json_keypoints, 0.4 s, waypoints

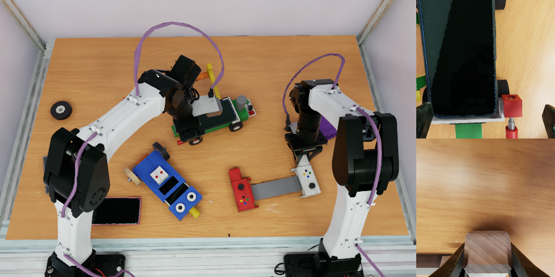R 298 -292 18, -41 -9 -91, 21 -98 0, 32. L 383 27 93, 9 -32 -94, -96 -27 0, 92. Camera 0 -3 863, 40 -1 -92, -1 -100 1
{"right": {"points": [347.7, -281.9, 127.2, 292.9, -266.9, 18.4, 303.6, -317.6, 18.3]}, "left": {"points": [372.8, 65.1, 206.0, 329.8, 11.9, 92.7, 437.2, 42.3, 92.7]}}

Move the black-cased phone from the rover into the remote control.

{"right": {"points": [346.7, -283.5, 127.8, 293.9, -274.3, 18.8, 301.2, -310.8, 18.5]}, "left": {"points": [398.0, 38.1, 216.8, 360.0, -25.1, 106.7, 466.5, 10.9, 106.7]}}
